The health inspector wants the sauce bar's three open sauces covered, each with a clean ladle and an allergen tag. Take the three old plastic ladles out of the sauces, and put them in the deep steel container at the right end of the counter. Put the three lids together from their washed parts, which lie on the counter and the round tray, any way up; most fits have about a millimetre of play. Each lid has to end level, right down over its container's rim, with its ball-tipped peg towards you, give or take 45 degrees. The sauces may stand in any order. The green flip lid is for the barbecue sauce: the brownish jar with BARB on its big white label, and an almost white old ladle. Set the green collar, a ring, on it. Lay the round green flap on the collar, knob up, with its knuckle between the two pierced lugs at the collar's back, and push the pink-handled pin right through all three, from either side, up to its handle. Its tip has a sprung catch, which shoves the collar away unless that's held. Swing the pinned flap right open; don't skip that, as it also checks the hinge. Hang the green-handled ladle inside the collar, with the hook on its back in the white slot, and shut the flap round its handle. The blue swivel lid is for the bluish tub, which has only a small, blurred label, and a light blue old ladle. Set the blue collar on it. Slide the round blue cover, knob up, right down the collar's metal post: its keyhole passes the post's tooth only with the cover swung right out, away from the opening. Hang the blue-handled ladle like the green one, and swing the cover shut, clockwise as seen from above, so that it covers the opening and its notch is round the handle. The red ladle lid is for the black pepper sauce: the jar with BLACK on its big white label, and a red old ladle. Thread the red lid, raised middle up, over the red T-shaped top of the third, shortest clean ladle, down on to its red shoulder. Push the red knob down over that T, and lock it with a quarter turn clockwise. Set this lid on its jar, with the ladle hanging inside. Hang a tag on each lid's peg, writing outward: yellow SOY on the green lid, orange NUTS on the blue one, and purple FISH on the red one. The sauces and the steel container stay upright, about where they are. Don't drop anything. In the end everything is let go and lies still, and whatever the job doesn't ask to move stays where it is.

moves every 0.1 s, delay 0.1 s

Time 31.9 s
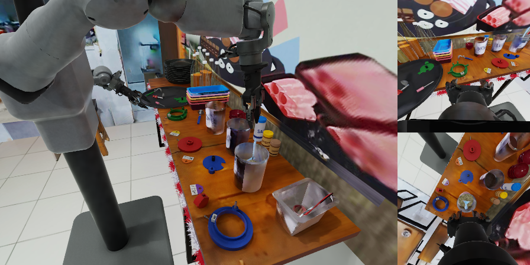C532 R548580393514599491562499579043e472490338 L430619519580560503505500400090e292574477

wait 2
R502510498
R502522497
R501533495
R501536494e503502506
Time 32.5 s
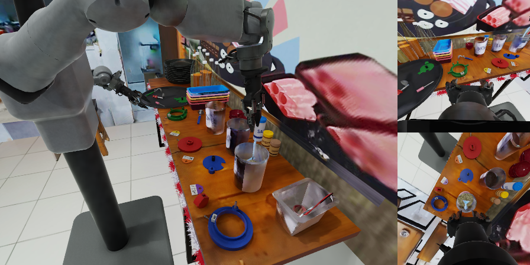C532 R549585393516598491561498579043e472491338 L430619519580560503505500400090e292574477

R501530495e502499508
R501521494
R501516499
R501516498
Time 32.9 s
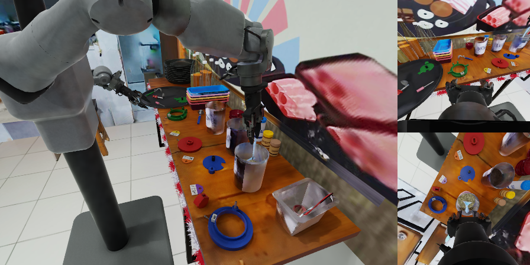C532 R550596391515598491561498579043e473493340 L430619519580560503505500400090e292574477

R501510498500500500460
R501504499500500500460e500497504
R500501500500500500469e499496504
R500500499499500500483
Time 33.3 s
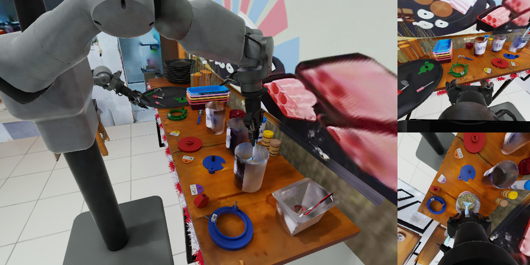C532 R551599390515598491561498579017e474493340 L430619519580560503505500400090e292574477

R500500500500500500483
R500500500500500500483
R500500500
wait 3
R500487500
R500475500
R502463502
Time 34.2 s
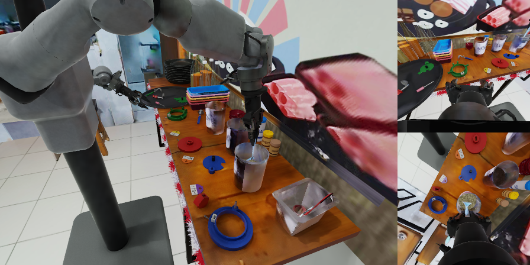C532 R550596390514598490561499579017e473492341 L430619519580560503505500400090e292574477

R502459503
R503459502e490478507
R504461500e489477509
R510472490500502499490
